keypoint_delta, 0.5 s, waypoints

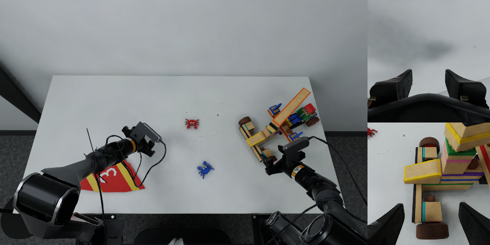R 331 802 255, -28 67 69, 91 -5 42, 69. L -129 830 330, 34 75 56, -75 -14 65, 52. Camera 884, 1 91 42, 100 -1 0

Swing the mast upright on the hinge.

R499510496500500495492507492 L500500500500500500500500500
